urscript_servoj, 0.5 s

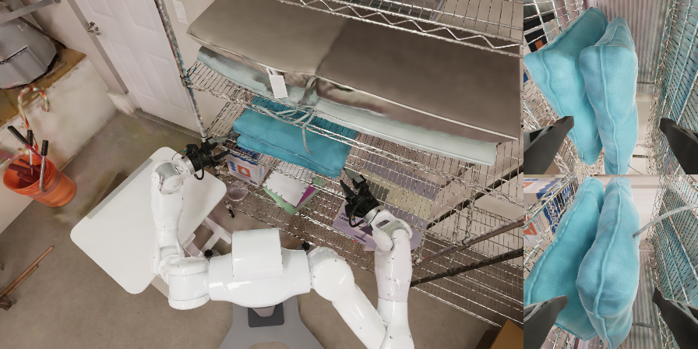R joints -148 -57 161 -136 -12 -32 25, 332 -346 350, 92 39 -10, 8 6 100, 88. L joints 65 -61 -90 -106 -159 36 54, 506 98 365, 54 -84 -8, 3 -8 100, 88. Camera -125 -20 1230, 49 -1 -87, -7 -100 -2
servoj([-2.5877, -0.9945, 2.8133, -2.3693, -0.2053, -0.5637, 0.4307]) # right
rq_move(0) # right
servoj([1.1397, -1.0594, -1.5772, -1.8541, -2.7699, 0.6227, 0.9381]) # left
rq_move(0) # left

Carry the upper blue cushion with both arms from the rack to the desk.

servoj([-2.5627, -0.9216, 2.7503, -2.3639, -0.2491, -0.4853, 0.4084]) # right
